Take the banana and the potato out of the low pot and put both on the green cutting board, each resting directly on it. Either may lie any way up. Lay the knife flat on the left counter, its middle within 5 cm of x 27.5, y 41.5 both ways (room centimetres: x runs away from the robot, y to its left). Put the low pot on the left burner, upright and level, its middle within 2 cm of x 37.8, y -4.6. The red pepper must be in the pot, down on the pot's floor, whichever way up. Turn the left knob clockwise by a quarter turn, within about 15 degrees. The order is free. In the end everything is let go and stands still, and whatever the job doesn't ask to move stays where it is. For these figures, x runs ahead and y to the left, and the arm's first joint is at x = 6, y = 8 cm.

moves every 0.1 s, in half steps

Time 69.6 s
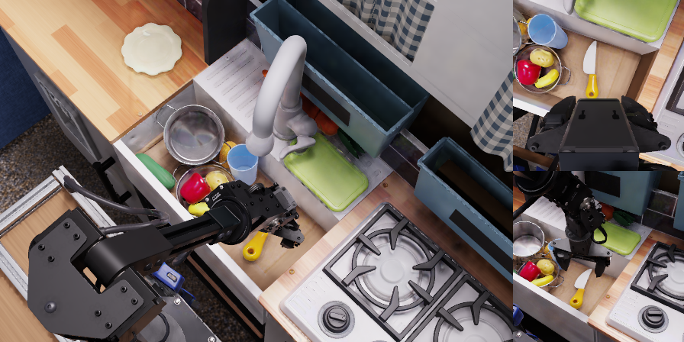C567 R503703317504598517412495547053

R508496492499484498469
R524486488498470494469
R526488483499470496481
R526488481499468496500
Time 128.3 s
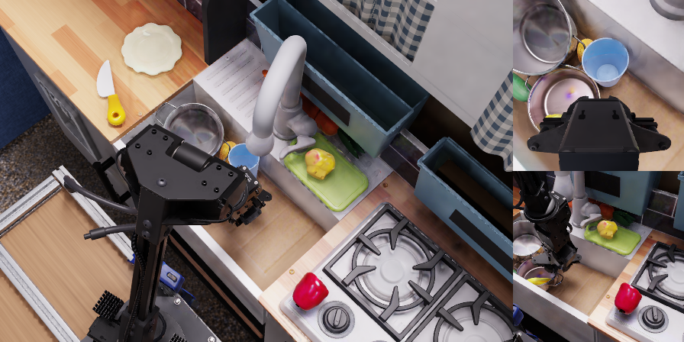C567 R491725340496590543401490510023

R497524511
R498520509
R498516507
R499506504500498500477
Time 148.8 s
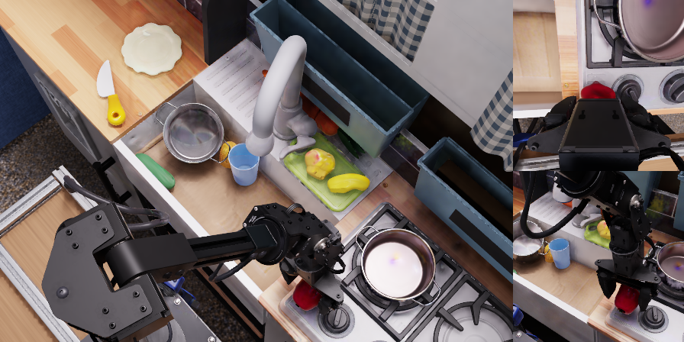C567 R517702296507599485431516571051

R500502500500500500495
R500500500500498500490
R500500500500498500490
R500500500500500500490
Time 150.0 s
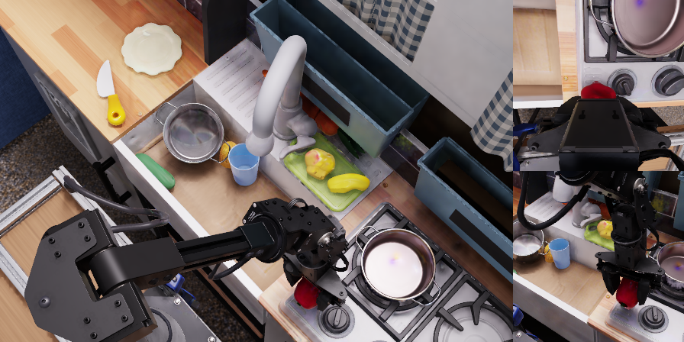C567 R517696295506598483430516570040

R523446510505502497500
R517466508
R508482506
R502490506
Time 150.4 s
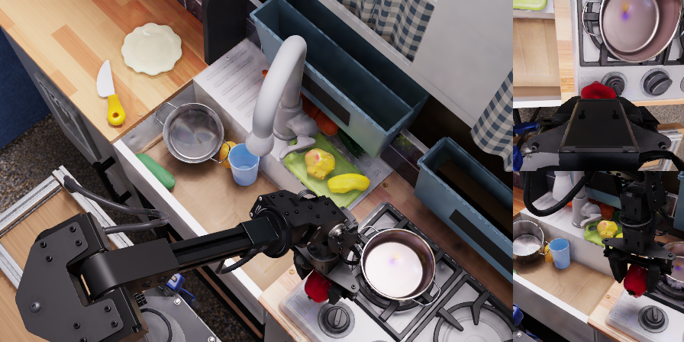C567 R519692296506598483430516570040

R502490506
R502490506
R502490506
R503494503
hold
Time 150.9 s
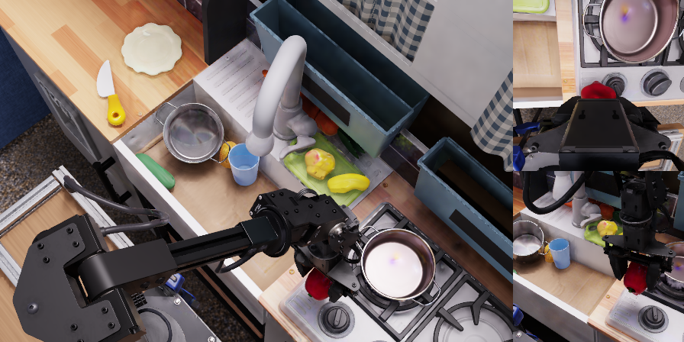C567 R520691296506599484431516571040

hold
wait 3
R527490507501502504500
R555482512503502510500
R548486508503502505500
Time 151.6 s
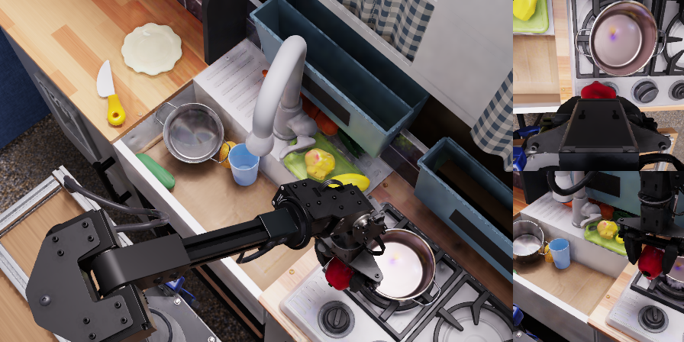C567 R526686298506599487431513571040

R545502507502504508500
R557502514504504509500
R568504515506504507500
R561524513505502505500
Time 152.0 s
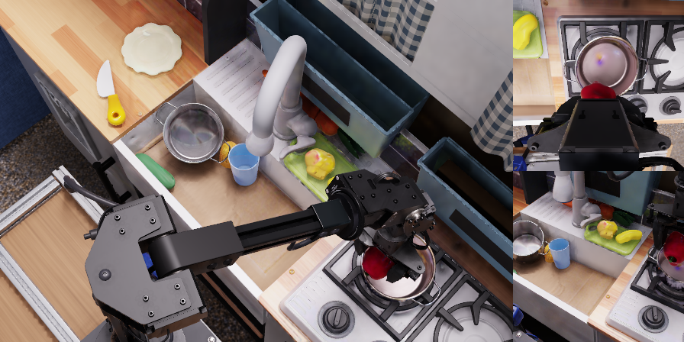C567 R538685301502600491432508573040

R557544512505502505500
R535536507
R509542502497500503500
R494554502495498503500
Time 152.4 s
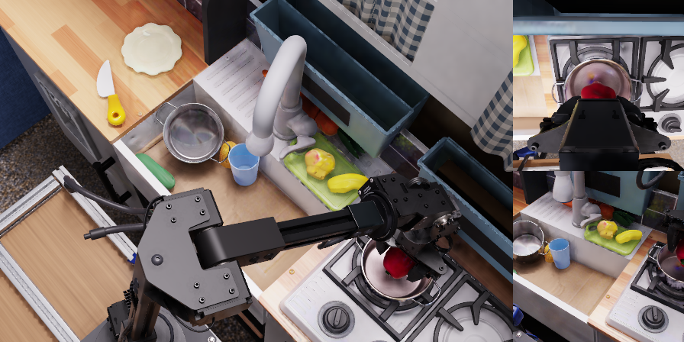C567 R544691303501600494433505574040

R492552500495498505500
R493538498
R493524498497498503514
R493516498497498503508
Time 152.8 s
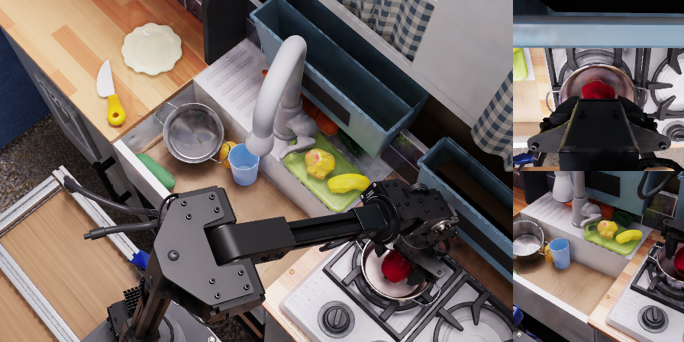C567 R545695303500600493433505574047

R494514500
R494514500
R494514500
R494514500
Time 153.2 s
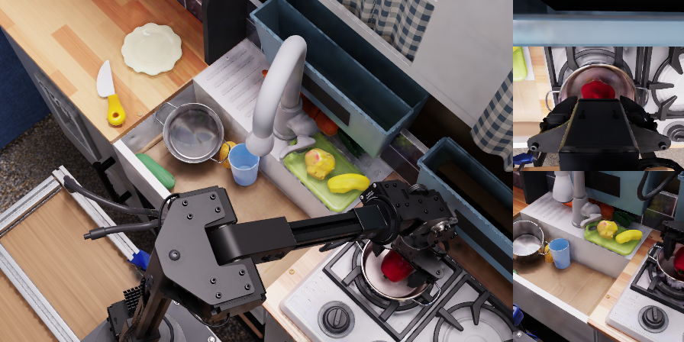C567 R544696303499600493433505574049

R500480500502500499500
R506450498503502495500
R503430495503502495504
R496422493
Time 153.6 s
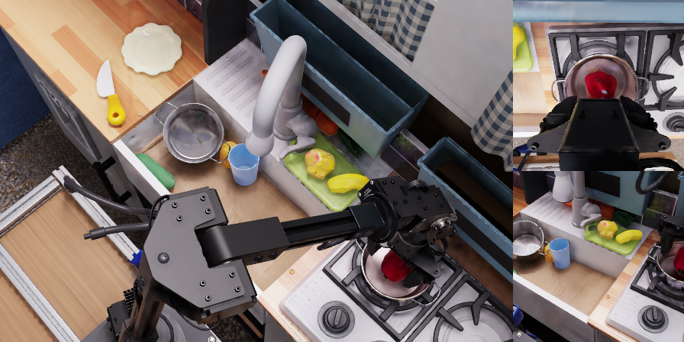C567 R542691302496600492433504574051

R493424489
R488432485
R495456489
R503478495
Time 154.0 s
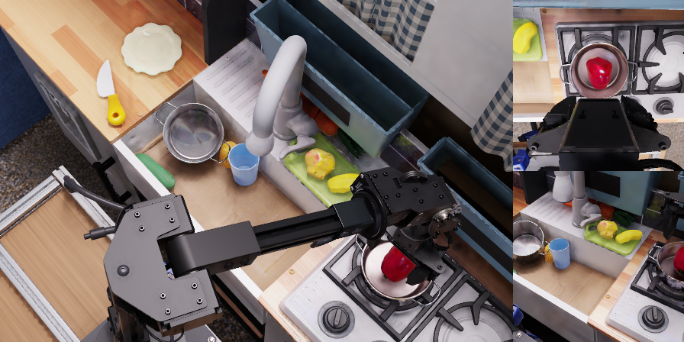C567 R540681300498600492433504574052

R503490497
R501492498
R502492499
R502492499
R502494499
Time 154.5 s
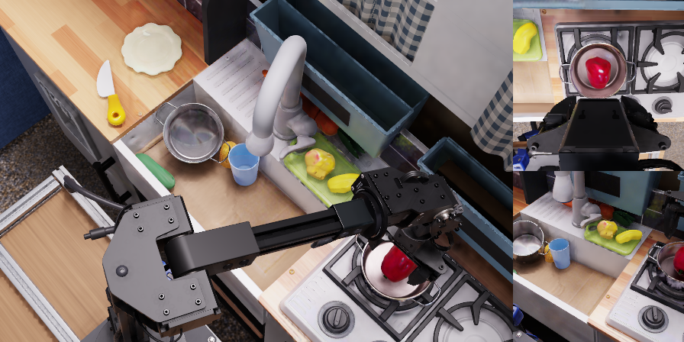C567 R541681300498600492433505574052

hold
hold
hold
hold
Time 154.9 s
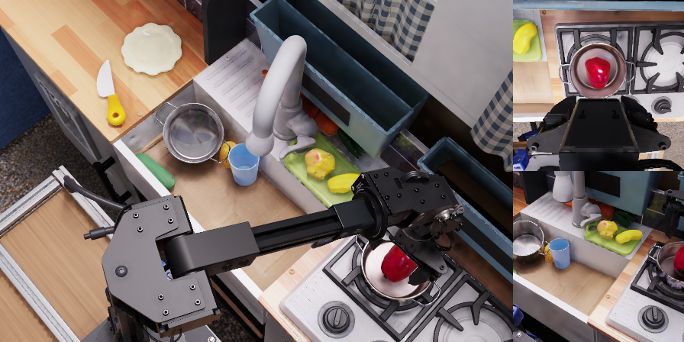C567 R541680300499600492433505574052

hold
hold
hold
hold
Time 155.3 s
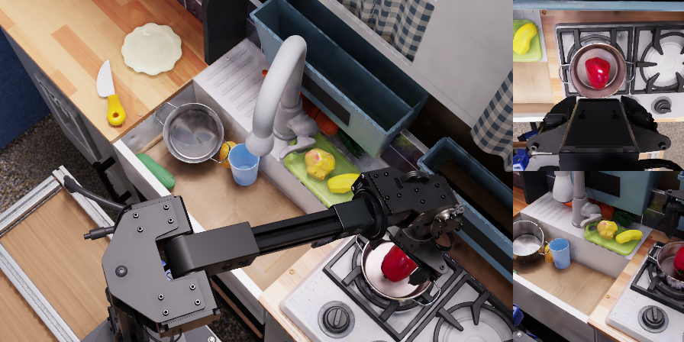C567 R541680300499600493433505574052

hold
hold
hold
hold
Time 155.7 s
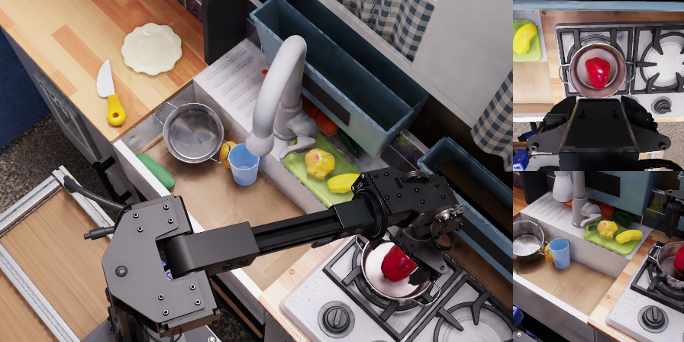C567 R541680300499600493433505574052

done
